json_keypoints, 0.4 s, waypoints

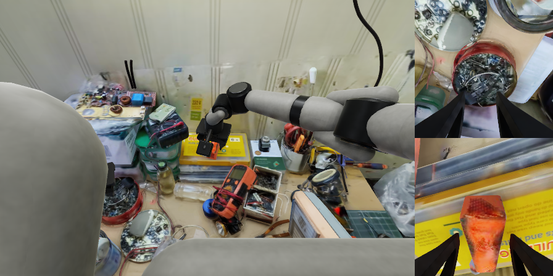R 549 46 147, 8 -1 -100, 32 95 1, 51. L 341 346 177, 4 2 -100, -31 95 0, 33. Base. Camera 64 62 681, 70 1 -72, 0 -100 -1
{"right": {"points": [539.7, 47.2, 266.5, 537.8, 12.4, 146.4, 560.3, 79.5, 147.4]}, "left": {"points": [335.5, 343.8, 296.8, 332.6, 370.7, 177.0, 349.2, 320.6, 176.9]}, "base": [0.0, 0.0, 0.000]}

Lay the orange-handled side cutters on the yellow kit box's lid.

{"right": {"points": [505.4, 40.6, 310.2, 508.1, 16.7, 190.5, 526.7, 58.6, 191.3]}, "left": {"points": [335.6, 345.1, 296.7, 332.9, 371.0, 176.6, 349.2, 320.1, 177.1]}}
